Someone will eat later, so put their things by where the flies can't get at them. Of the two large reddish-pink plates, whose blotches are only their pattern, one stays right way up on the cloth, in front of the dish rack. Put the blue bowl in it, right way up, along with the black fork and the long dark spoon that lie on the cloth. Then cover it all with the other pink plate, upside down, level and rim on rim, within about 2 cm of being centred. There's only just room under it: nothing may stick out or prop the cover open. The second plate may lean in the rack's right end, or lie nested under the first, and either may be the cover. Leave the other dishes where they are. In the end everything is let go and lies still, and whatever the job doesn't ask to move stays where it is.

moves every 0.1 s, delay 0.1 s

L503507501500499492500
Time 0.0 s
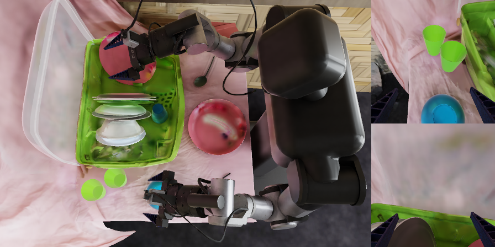C573 R435733368405524479479501598103e548758390 L465768267420558511512498599103e569763256

L506514503499498484500
L505514503498497483500e466490482
L506515504499498483500e467488478
L507517503498498482500
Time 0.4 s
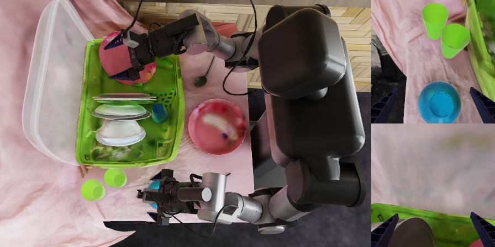C573 R435733368405524479479501598103e548758390 L469775268436576508507496600103e559760252

L506516504498498482500
L506515504499498482500e466469453
L506516501498498482500
L506517497496498482500
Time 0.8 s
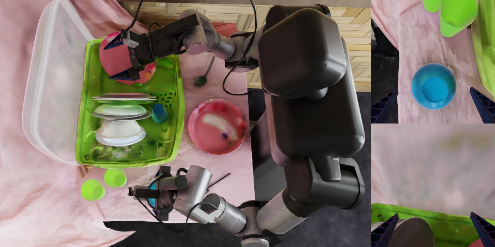C573 R435733368405524479479501598103e548758390 L472781269458591505503496600103e545751242

L507517502498498482500e469467482
L506515500498498483500
L504512499498498486500
L504510501498498489500e483484500
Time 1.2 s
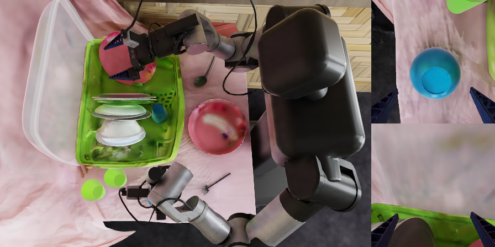C573 R435733368405524479479501598103e548758390 L474788271481598503499497600103e535740235

L502506499498499494500
L502505499499499495500
L503506500500499494500
L503506502500499493500e489485497
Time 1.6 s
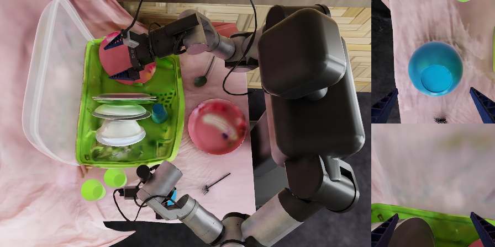C573 R435733368405524479479501598103e548758390 L475790270490599501497499600103e530735236

L503506502499499493500e488481496
L502506497498499493500
L502505499499499495500
L501502500
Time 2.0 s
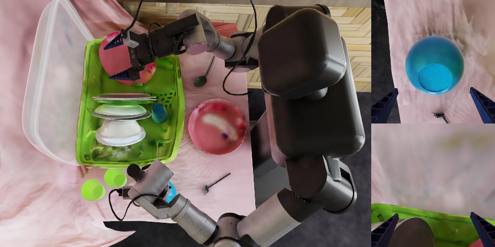C573 R435733368405524479479501598103e548758390 L476792271499600500495500600103e527731236

Le498494497
Le498494496
L500500498
hold
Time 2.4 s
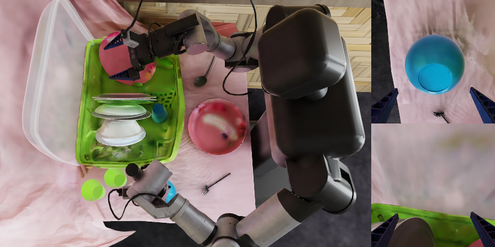C573 R435733368405524479479501598103e548758390 L476792271499600500496500600103e526730236

hold
hold
L499503501500508500500
L496505501500516500500
L496506500500518500500
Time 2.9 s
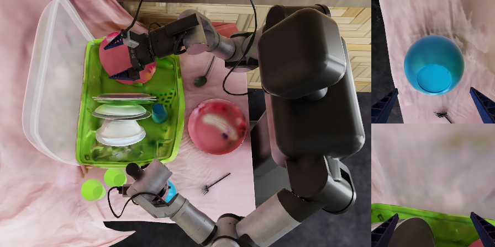C573 R435733368405524479479501598103e548758390 L476793271500600500508500600103e526729236

L496505500500517500500e494485495
L497508500500514500500e494485495
L496511497499511500500
L500513499499505499500
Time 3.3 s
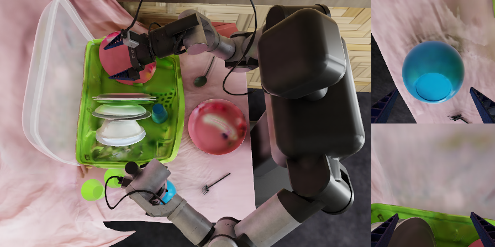C573 R435733368405524479479501598103e548758390 L475797272500600500530500596103e524726235

L500510500
L500508501e499495498
L501508500e499494497
L499504497
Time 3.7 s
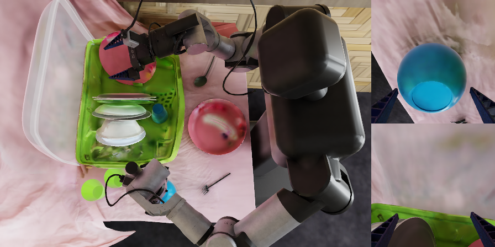C573 R435733368405524479479501598103e548758390 L475800272500600500530500595103e524726236

L500504499
L500505499
L500507500
L501506500
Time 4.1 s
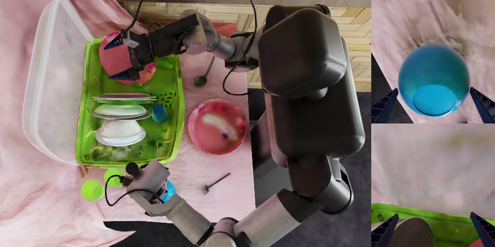C573 R435733368405524479479501598103e548758390 L474802272500600500530500595104e523725235

L501503500500500500460e499496497
L501503499500500500460e499495497
L501503499500500500460
L501503499
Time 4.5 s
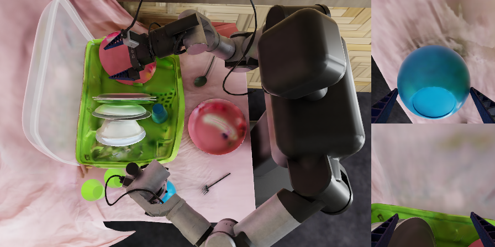C573 R435733368405524479479501598103e548758391 L474802272499600500530500595103e523724235

L501503500
L501503500
L501503499
L501503499
L501503499
L501503499
L501503500
L501503500
L501503499
L501503499
L501503499
L501503499
L501503499
L501503500
R512507493499495496470 L501495500
R523515485497490491470 L500487500
R519512491498493493483e506496524 L499486500
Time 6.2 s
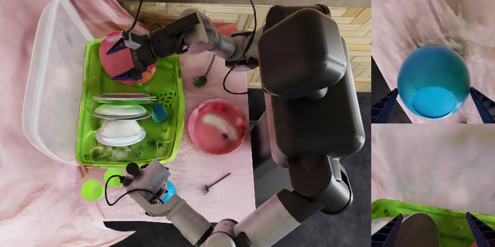C573 R440737364409530471472506596077e549757393 L475800272500600500530500595103e523723235

R519511491498493494468e507495526 L498479500
R526515485498489492470 L500472500
R521512490498492493483 L498476501
R520510492497493493478 L501479502504500500490e499482490
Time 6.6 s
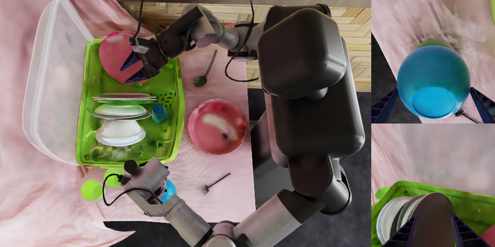C573 R449742359416537460461512591045e552756401 L474791272500600500530500595103e522719233

R526513488496491491480 L505476501507500498490e502480485
R522511492497493493489 L502478498505500500490
R523509492497494493500 L506482501508499499490
R529511489496492492500 L509481503512499497490
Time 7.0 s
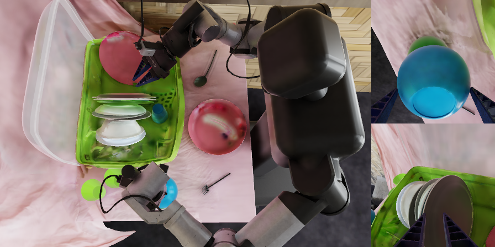C573 R459746354427544448453523585026e555756403 L477783273502599511530489595103e524714228

R526509491496493493500 L507484501511499498490
R526509493496493493500 L508484503511499498490e510490485
R530509491495492492500 L511483504513499497490e511489484
R526509493495494492500 L508486501510499498490
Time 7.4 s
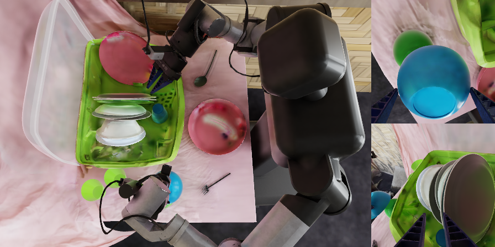C573 R471750349439547436446535577026e559757404 L481776274506596528528471592103e528712222

R526509492495494492500 L509488505511499497490
R531509490494493492500 L512487509513499497490
R527508492494494493500 L509490506511498497490
R527507492494495492500 L511492509512499497490
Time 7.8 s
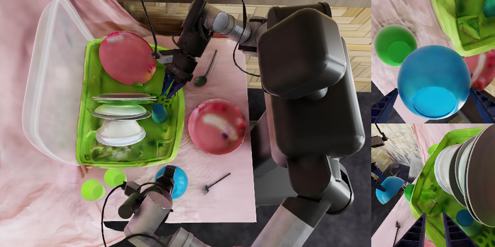C573 R483754345451548427444547568026e564757405 L485771277510589544525455586103e532712218

R531508491492494491500e518499506 L513492514514499497490
R526506492493495493500e517498507 L511495510511499497490
R526508493494495491500 L512495513511499497490
R531508489491494490500 L515493517514499496490
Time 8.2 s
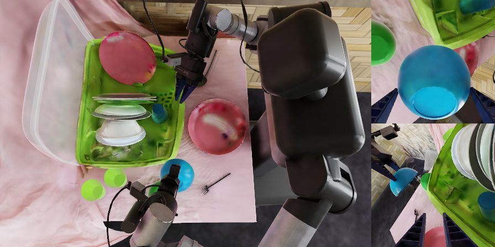C573 R495756341463544418445560558026e571757406 L490768283513579559522439576103e536715215

R523507493493496492500 L512495512511500497490
R523507492492496491500 L512496514512499497490
R530507489489495489500e522498501 L516493520516499496490
R520506494493497493500e517497505 L512497512510500497490
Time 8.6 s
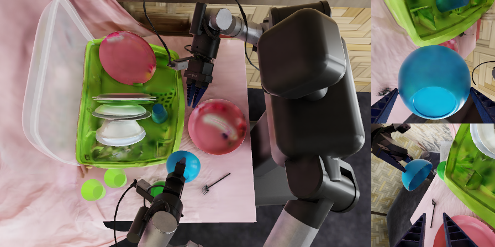C573 R506758337475536410450574544026e577758405 L497766290517565574518424562103e540719214

R518507495493498492500 L511495513510499497490
R524507490489497489500 L515491520515499496490
R525510490487497488500 L520493521518500494490
R522509491487498488500 L519493521518499495490
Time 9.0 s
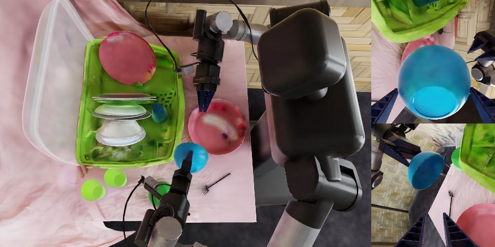C573 R515761334483526405458585531026e585757403 L503763297520548585514412546103e546726214

R518510492486499487500e517497499 L518493521517498495490
R516510492486500487500e515496501 L520492521518499495490
R512513494487501487500 L519492521518500495490
R507510495487501489500 L517493519516499494490
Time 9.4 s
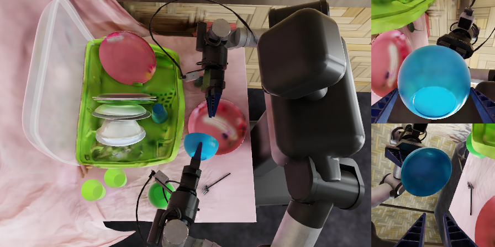C573 R521765331486509401474596512026e591757401 L511760305522523595507403522103e552735216

R504507497492501493500 L510495512510499496490
R501507499494502494500e503497505 L508496510508499497490
R500506499493502494500e502497507 L508495511509499498490
R501509499494501494500 L509496510509500498490
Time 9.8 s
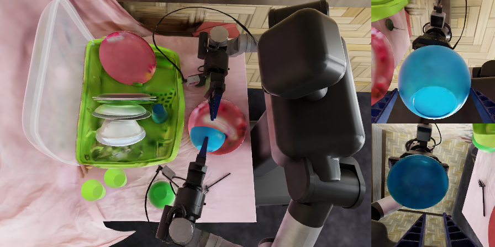C573 R522767330484499401484599501026e592757400 L515758310522508597502400508103e556741220

R501506499495501495500 L507496508507500498490
R500504499496501496500 L506498506505500498490
R500504499495502496500e500498504 L503499503503500498490
R499505499494502495500e500498505
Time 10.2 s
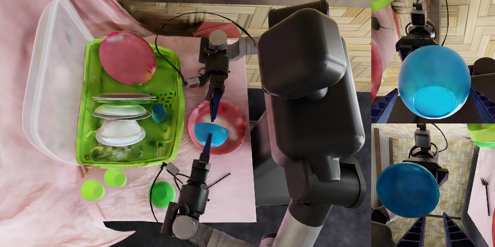C573 R521769330482492402489599494026e592757399 L517757313522500598500400500103e558744222

R500509500495501494500
R499507500495502495500
R499504499495502496500
R500502499497501497500
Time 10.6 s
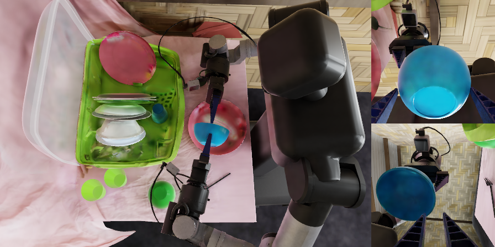C573 R521771330478487403496599487026e592757400 L517757313522500598500400500103e558744222

Re499499505
Re499498505
hold
hold
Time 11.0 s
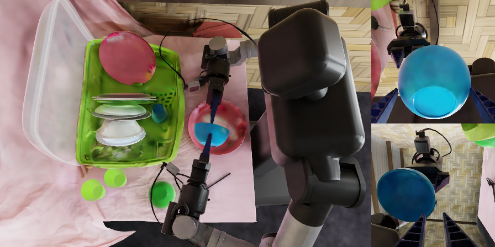C573 R521771330478486403497599486026e592757400 L517757313522500598500400500103e558744222

hold
hold
R498499489500501500494
R496498481501501500494
R498496482
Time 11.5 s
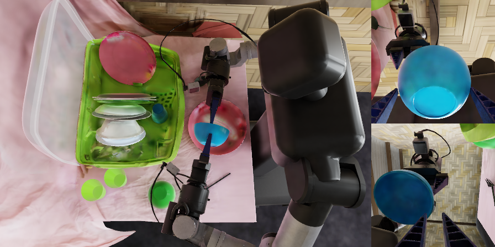C573 R520772326477487404497599487021e592757399 L517757313522500598500400500103e558744222

R498497486500501501500
R497498486e498499504
R498497487e497498508
R500498490
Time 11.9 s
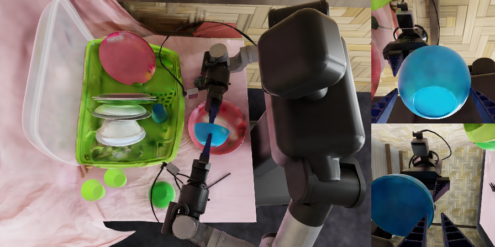C573 R519771321475487404497599487021e592758398 L517757313522500598500400500103e558744222

R500498492
R499498493
R499497492
R499497491e496499505
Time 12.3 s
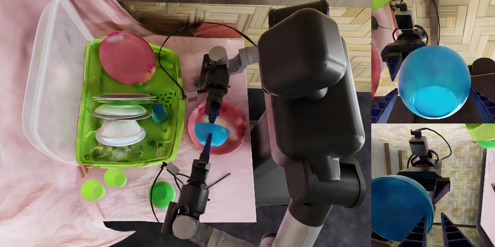C573 R518771318476487404497599488021e592758399 L517757313522500598500400500103e558744222

R499498493e496499508
R501499497500499500479
R501499499500500500479
R500500500500500500492
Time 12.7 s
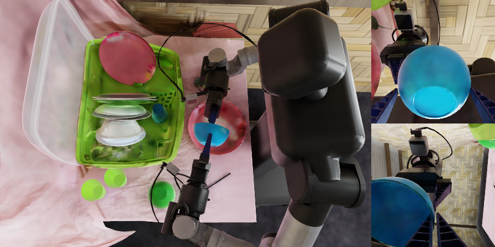C573 R518770316476487404497599487004e591757400 L517757313522500598500400500103e558744222

hold
hold
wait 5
L501500500500500500514
hold
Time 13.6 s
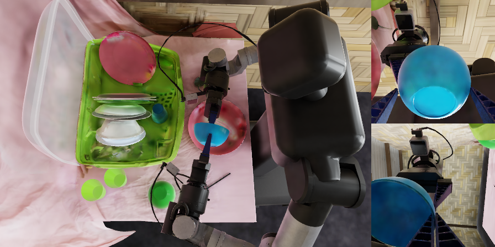C573 R518770316476487404497599487004e591757400 L517757313522500598500400500103e558744222

hold
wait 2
L499500494
L497500488
L494501477499499500500
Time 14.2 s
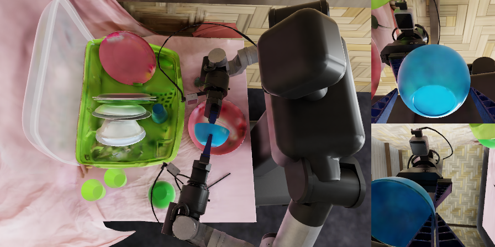C573 R518770316476487404497599487004e591757400 L517756311522499597499400499103e558743221

L492503470497499500500
R507506511505504498496 L494508474492498498489
R513513523510508496496e532481518 L497511482489497497489
R512511520508506496496e526483515 L499509489491498499493
